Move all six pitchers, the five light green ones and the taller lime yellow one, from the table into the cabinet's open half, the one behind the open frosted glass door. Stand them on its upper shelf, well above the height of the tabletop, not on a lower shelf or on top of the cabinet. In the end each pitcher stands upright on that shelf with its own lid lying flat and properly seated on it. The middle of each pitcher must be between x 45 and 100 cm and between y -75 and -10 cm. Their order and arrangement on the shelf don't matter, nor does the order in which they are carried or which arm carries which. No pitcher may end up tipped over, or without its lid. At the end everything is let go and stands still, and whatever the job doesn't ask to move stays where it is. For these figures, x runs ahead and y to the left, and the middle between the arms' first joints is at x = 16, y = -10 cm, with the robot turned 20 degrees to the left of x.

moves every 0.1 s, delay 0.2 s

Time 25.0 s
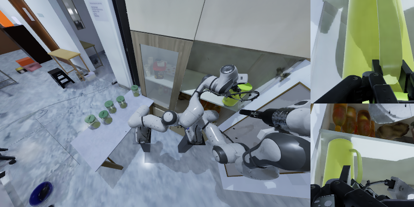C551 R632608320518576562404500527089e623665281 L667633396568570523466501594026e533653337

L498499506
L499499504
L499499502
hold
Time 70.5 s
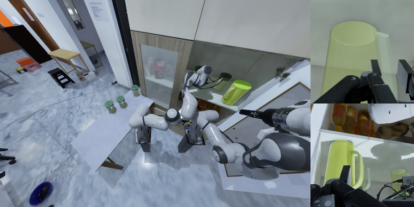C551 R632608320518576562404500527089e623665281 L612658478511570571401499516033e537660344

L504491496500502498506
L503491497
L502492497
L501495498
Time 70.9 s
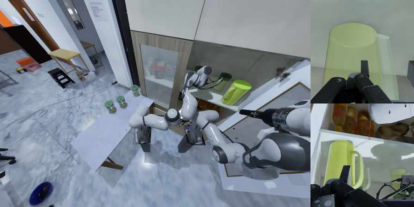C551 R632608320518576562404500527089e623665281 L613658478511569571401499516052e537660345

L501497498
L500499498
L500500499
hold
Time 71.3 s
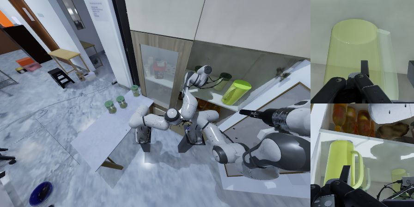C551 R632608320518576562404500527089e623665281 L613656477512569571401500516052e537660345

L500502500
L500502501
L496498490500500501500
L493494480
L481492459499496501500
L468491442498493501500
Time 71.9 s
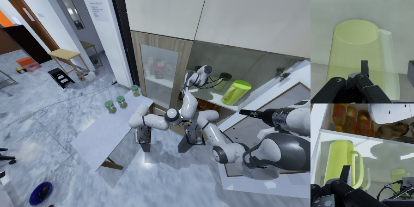C551 R632608320518576562404500527089e623665281 L614656476513570571401501517052e537659343

L450496427497488502500
L439501419496484502500
L429506418496481502500e465514427
L424509421497480501500e460517430
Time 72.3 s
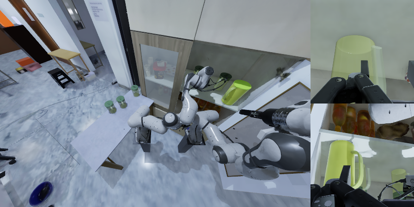C551 R632608320518576562404500527089e623665281 L608655460511573568401501515052e532658331

L420510425497479501500
L418509428496479500500
L415506431496479499500e451516445
L414504433496480499500e447513449
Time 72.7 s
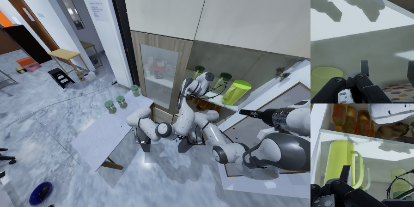C551 R632608320518576562404500527089e623665281 L590659435500578562400499501052e521659312

L412501434495481498500
L411498435493482497500
L409494438492483496500e437504463
L408491441492484495500e435502467
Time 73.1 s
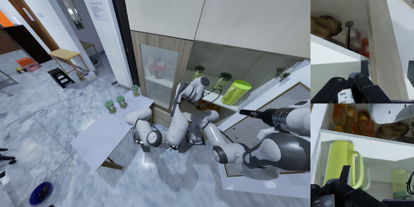C551 R632608320518576562404500527089e623665281 L568662415490584554401498486052e506660298

L407489444491485495500
L406487446490487494500
L404485451489488493500e434501481
L403484455490488493500e434502485
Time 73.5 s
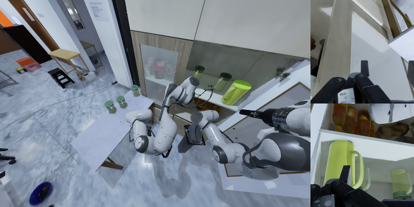C551 R632608320518576562404500527089e623665281 L543661398487590542403497475052e489659289

L401485459490489493500
L401486462489490493500
L399488469490491493500
L398490475491492493500e447512496
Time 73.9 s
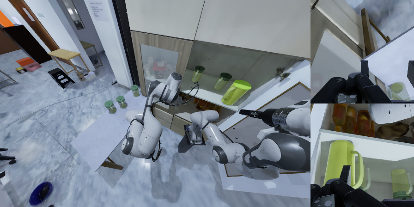C551 R632608320518576562404500527089e623665281 L515657386488595527405497468052e471656285

L398495483493494494500e450515497
L398499488495495494500
L399506496497496495500
L399512502499496496500
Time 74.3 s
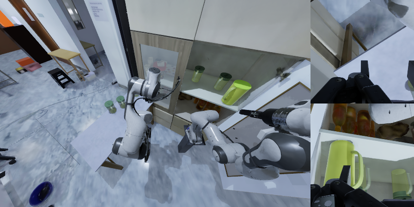C551 R632608320518576562404500527089e623665281 L486654381491598515407497462052e458656285

L403519510501496497500
L406525516503496498500
L411531525506497498500
L415535533509497499500e491527494
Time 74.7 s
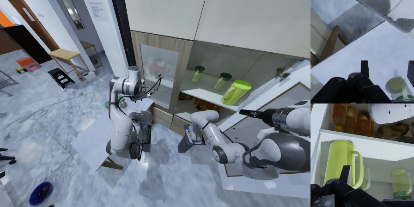C551 R632608320518576562404500527089e623665281 L456657384492599510409497460052e448657285

L420539539511497500500e497524494
L423542542512497501500
L426544544513496502500
L429546547514495502500e511507495
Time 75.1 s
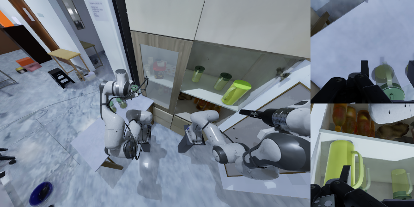C551 R632608320518576562404500527089e623665281 L428669398489598516409497458052e443660285

L435548551515495502500e512498498
L437549553514494503500
L444548551513494504500
L450545551512494504500
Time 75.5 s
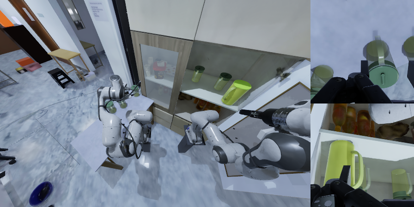C551 R632608320518576562404500527089e623665281 L411681413485595528410498456052e443660285

L461539546511493503500e488469515
L468534541510492502500e485468518
L476526533508492501500
L481520526507493500500
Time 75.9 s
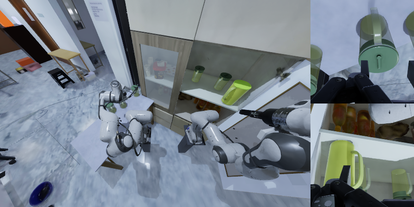C551 R632608320518576562404500527089e623665281 L397695430477589539411497454052e441652289

L485511516505493499500
L488505509504494498500
L489501504504494497500
L489498502504494497500
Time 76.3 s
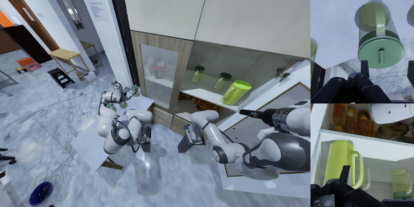C551 R632608320518576562404500527089e623665281 L395701436474587541412496453052e438645293

L489498501504494497500
L489497500504494497500
L490497500503496497500
L494497501503497498500
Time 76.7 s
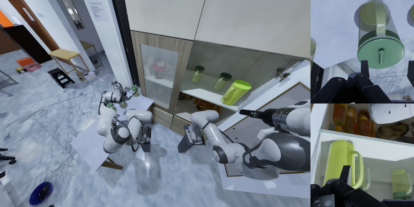C551 R632608320518576562404500527089e623665281 L394701437474587542413498450052e438644293

L497497501
L501498501
L502498501
L502499500
